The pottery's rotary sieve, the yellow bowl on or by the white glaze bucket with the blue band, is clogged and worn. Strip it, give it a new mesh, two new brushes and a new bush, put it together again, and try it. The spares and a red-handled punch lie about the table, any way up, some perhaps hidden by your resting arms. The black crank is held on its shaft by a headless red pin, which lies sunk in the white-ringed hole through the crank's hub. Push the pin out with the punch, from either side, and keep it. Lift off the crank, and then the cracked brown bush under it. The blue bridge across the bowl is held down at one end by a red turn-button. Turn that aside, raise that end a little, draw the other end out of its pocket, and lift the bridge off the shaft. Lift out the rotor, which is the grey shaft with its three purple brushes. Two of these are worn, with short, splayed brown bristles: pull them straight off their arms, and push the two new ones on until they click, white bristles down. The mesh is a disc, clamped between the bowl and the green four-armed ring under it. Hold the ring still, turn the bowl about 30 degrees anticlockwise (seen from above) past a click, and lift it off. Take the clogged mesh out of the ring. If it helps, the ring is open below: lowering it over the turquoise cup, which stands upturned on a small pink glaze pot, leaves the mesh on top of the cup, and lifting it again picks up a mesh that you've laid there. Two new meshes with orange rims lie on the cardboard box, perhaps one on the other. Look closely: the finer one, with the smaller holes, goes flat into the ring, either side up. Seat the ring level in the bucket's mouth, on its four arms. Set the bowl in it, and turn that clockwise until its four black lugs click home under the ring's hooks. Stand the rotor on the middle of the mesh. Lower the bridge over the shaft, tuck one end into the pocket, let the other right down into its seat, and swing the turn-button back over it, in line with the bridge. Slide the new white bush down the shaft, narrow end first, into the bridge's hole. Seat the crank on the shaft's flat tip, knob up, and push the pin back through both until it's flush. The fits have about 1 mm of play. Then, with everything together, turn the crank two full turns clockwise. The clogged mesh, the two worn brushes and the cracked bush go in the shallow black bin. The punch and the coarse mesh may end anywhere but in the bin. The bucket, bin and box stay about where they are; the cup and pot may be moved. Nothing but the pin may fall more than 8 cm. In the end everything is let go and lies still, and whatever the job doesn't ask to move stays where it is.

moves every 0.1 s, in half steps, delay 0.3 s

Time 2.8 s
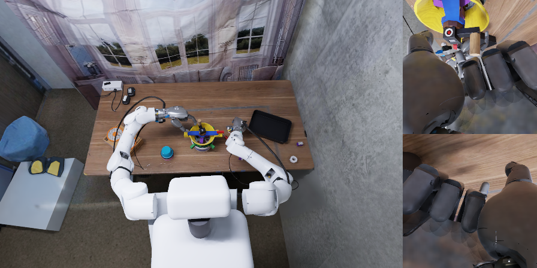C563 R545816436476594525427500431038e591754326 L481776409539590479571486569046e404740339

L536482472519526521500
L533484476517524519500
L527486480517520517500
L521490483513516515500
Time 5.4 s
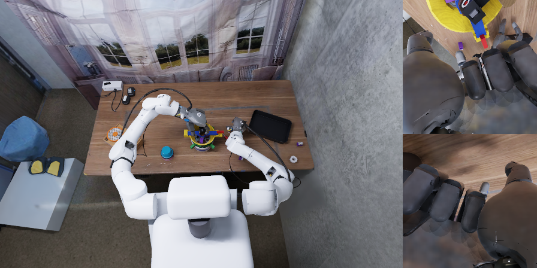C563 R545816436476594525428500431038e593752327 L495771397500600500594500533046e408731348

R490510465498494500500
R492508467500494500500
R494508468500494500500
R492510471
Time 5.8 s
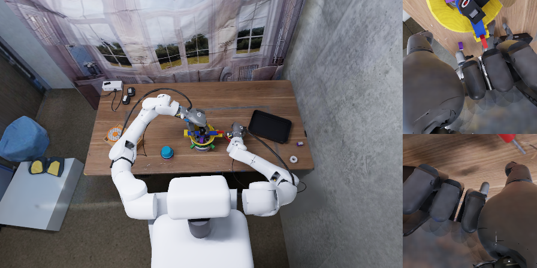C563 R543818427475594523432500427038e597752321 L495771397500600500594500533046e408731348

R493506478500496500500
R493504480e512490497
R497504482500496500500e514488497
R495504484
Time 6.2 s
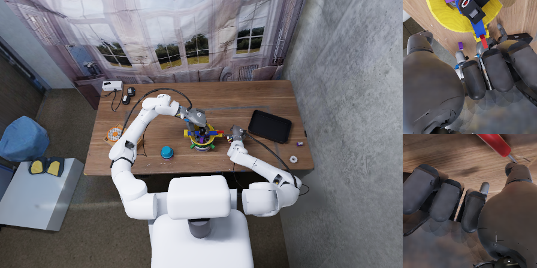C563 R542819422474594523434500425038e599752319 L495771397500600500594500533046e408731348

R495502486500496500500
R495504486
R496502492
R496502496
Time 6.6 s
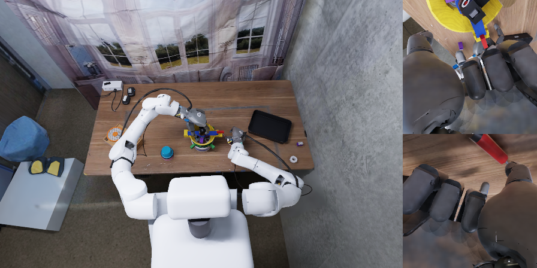C563 R541820419474594522436500423038e601750318 L495771397500600500594500533046e408731348

R498502496
R498502496
R498502496
hold
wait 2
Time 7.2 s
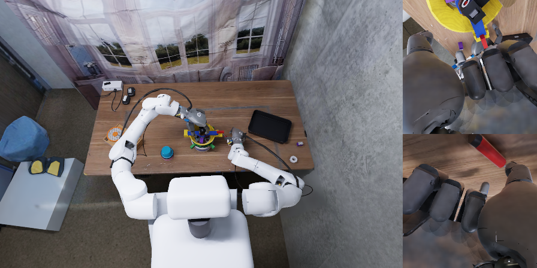C563 R541820418474594522436500423038e601750317 L495771397500600500594500533046e408731348

hold
R500514502
R500530502
R502538502
R502534502
R500528502
R498526504
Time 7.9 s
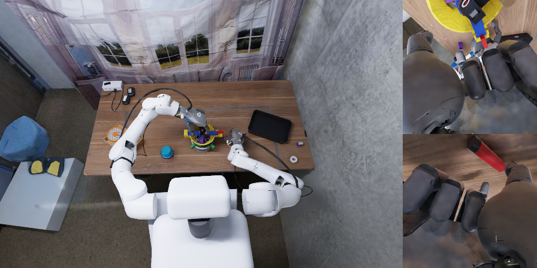C563 R541824418473594522437500423038e600751317 L495771397500600500594500533046e408731348

R500516504502502500463
R502504504502502500463
R502500502500500500490
R502500502500500500491
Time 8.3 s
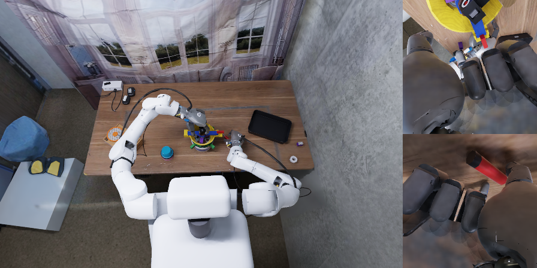C563 R540829419473594522437500423025e599753317 L495771397500600500594500533046e408731348

R502500502500500500491
R502490502
R502480502
R500460502
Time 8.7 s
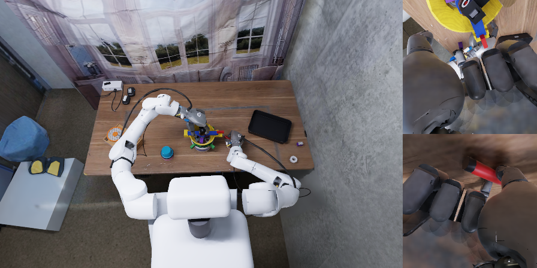C563 R540829419473594522436500423013e598753317 L495771397500600500594500533046e408731348

R498448504
R498462506
R500482506
hold
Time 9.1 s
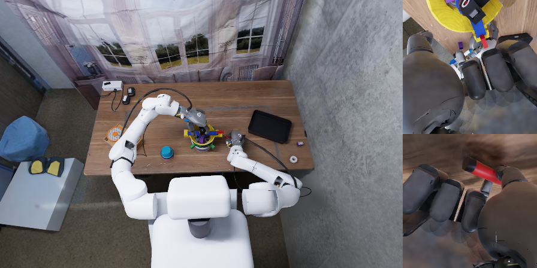C563 R541825418474594521436500423013e599752317 L495771397500600500594500533046e408731348

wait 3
R496472506494486500491
R489446509490472499491
R491422521492466500491
R487420519492464502491
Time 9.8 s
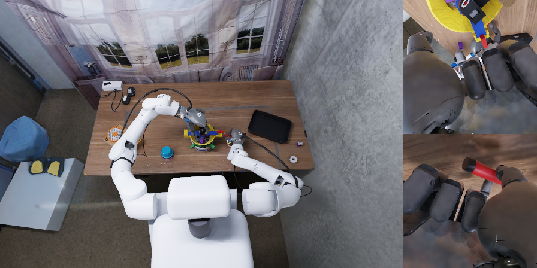C563 R540822418473594520438498422013e602749318 L495771397500600500594500533046e408731348

R487424517490464501491
R489424517490464499491
R489424517492466500491
R491426517492466502491
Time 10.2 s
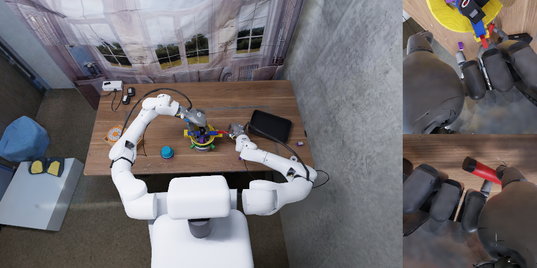C563 R538810419469595504458490410013e611733323 L495771397500600500594500533046e408731348

R491432517494466502491
R495436520496466500491
R491448514498464502491
R489456511502464504491
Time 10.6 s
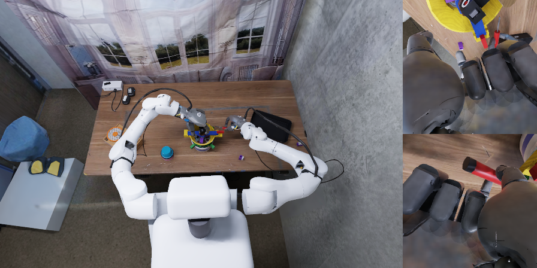C563 R535796421469594488482482403013e615721326 L495771397500600500594500533046e408731348

R488472507506466504491
R486484505510468507491
R480498497514468509491e494522500
R480506493516470509491e492528500
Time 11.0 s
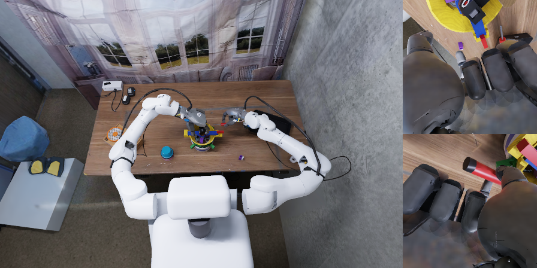C563 R531786422471594480509481402013e616716328 L495771397500600500594500533046e408731348

R477512489512476509491
R477512491510482509491
R478510493508486506491
R486510493504490502491
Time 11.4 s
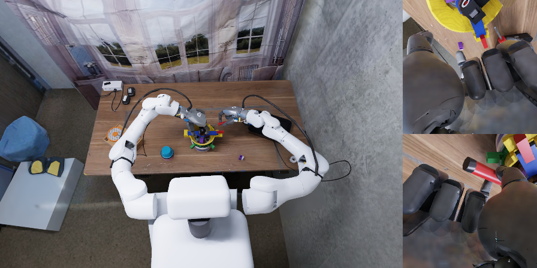C563 R527785421471594482531492405013e615719328 L495771397500600500594500533046e408731348

R488510495
R486506495
R484506495
R482506493
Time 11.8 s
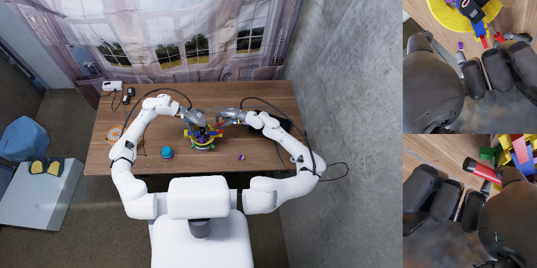C563 R523786420469594484540498408013e614721329 L495771397500600500594500533046e408731348

R483508491
R488506491e496516496
R494504494e496514496
hold
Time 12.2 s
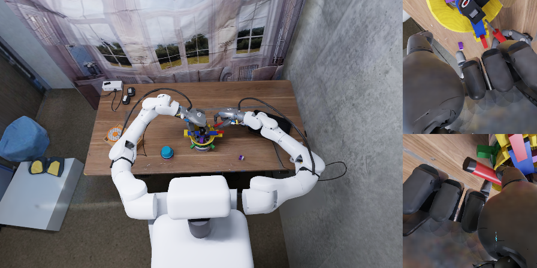C563 R521786419469594484540498408013e613722330 L495771397500600500594500533046e408731348

hold
hold
hold
hold
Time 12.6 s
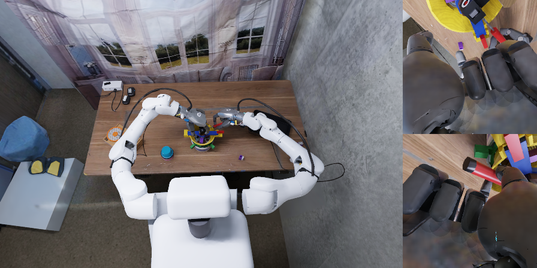C563 R520787419469594484540498408013e613724329 L495771397500600500594500533046e408731348

hold
hold
R496504496
R494506492
R494504492
R498502496
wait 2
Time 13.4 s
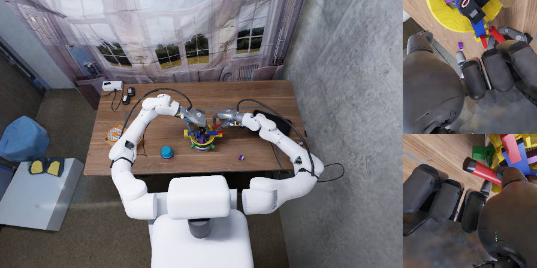C563 R519788417469594484540498408013e613724329 L495771397500600500594500533046e408731348

hold
R498500498
R492500496
R488500493
R486500493
R484500493
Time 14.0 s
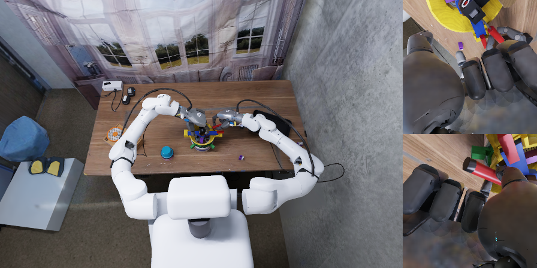C563 R518788417469594484540498408013e613724329 L495771397500600500594500533046e408731348

R482500493
R483500491
R481502489
R479502487
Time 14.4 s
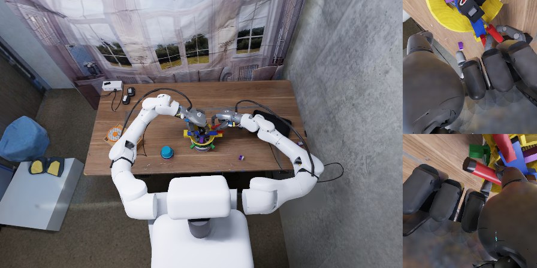C563 R517787417469594484539498408013e613724329 L495771397500600500594500533046e408731348

R477502487
R477502485e494518498
R477504485e492518498
R486500491
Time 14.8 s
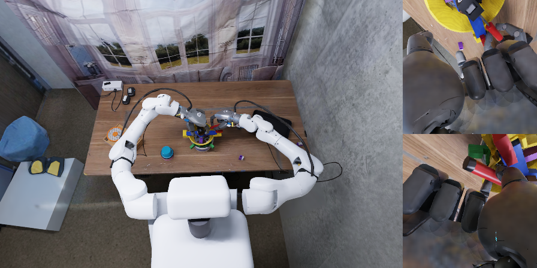C563 R515787417469594485539498408013e612725329 L495771397500600500594500533046e408731348

R496498498
hold
hold
hold
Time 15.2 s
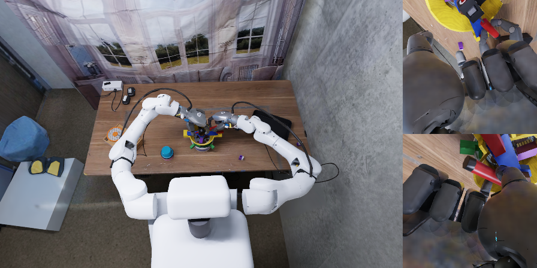C563 R512788414469594484540498408013e612727329 L495771397500600500594500533046e408731348

R496498500
R494500498
R490500497
R490500497
R492500498
R496500498
hold
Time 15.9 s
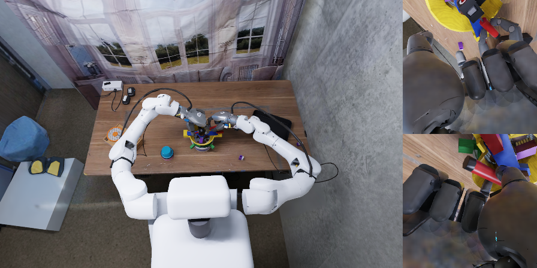C563 R511788414469594484540498408013e611727329 L495771397500600500594500533046e408731348

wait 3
L503510522516500505500
L505522546531500510500
R512500505 L513518551536502508492
R525500510 L515518549536502508492
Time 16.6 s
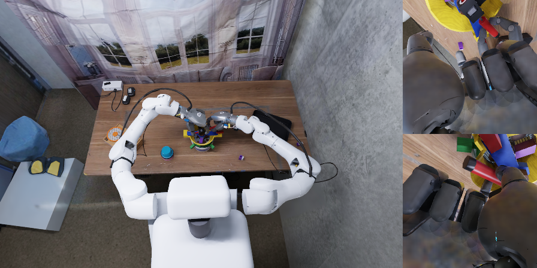C563 R510788414469594484540498408013e611728329 L494772398498600502594501534046e408731348

R539500516 L513520549535500510500
R541498520 L515520547535500510500
R553496523 L515508523520502503500e498506496
R567494526502504500491 L512500501e492496500
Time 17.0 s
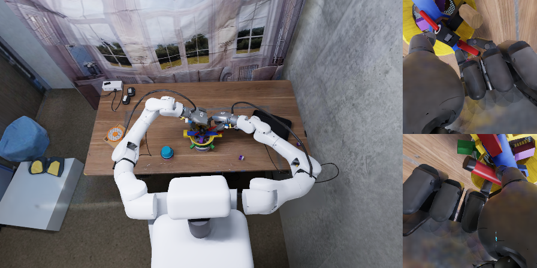C563 R512788414469594483541497409013e612727329 L494777410489595528594501534039e410733348

R581492523504516498491
R581488513506524496491
R576492498504526494491e531462446
R570500494502524496491e525466449
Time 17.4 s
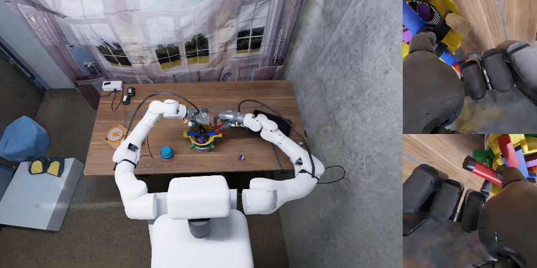C563 R523787418468594485539498408013e614724326 L496779414487591539594499534039e411735347

R572508494504524496491
R576512496504524494491
R556536493502518496491
R540560494500514498491 Le490490501
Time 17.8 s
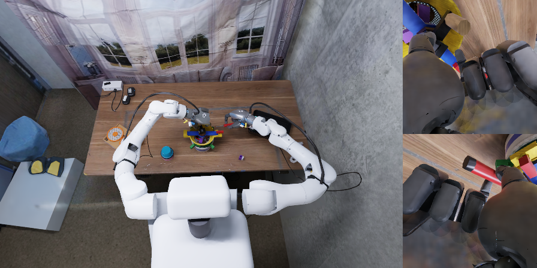C563 R538786419469595494522501402013e619716318 L496779414487591539594499534039e410735347

R534574494498512498491 Le490490501
R526580498498508498491
R512580499 L502498498
R506580496e483570491 L504498498
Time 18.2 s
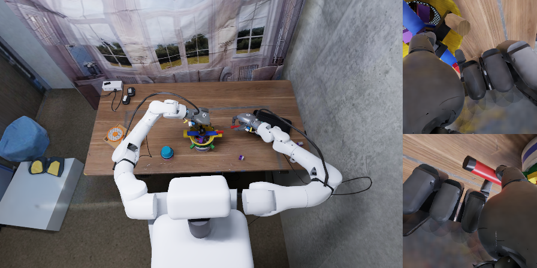C563 R548793419470595500510503401013e621713313 L496779415486591539594499534039e410734347

R506552498e487552487
R508552498
R508558504
R504566500
